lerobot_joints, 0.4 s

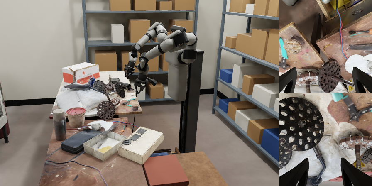R joints -55 109 -68 -140 -76 -34 -25, 299 -298 205, 38 0 -93, 0 100 0, 43. L joints -99 44 -100 -113 -63 -46 -24, 317 67 202, 14 -10 -99, 64 77 1, 72. Camera 924 1694 820, -33 -88 -34, -94 35 0
{"right_j1.pos": -54.7, "right_j2.pos": 108.7, "right_j3.pos": -67.7, "right_j4.pos": -140.0, "right_j5.pos": -76.4, "right_j6.pos": -34.1, "right_j7.pos": -24.8, "right_grip.pos": 48, "left_j1.pos": -99.4, "left_j2.pos": 43.7, "left_j3.pos": -100.1, "left_j4.pos": -113.3, "left_j5.pos": -62.7, "left_j6.pos": -45.9, "left_j7.pos": -23.8, "left_grip.pos": 81}

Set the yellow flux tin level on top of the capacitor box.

{"right_j1.pos": -54.7, "right_j2.pos": 108.7, "right_j3.pos": -67.7, "right_j4.pos": -140.0, "right_j5.pos": -76.4, "right_j6.pos": -34.1, "right_j7.pos": -24.8, "right_grip.pos": 49, "left_j1.pos": -99.7, "left_j2.pos": 43.9, "left_j3.pos": -100.1, "left_j4.pos": -113.7, "left_j5.pos": -62.2, "left_j6.pos": -46.1, "left_j7.pos": -23.3, "left_grip.pos": 82}
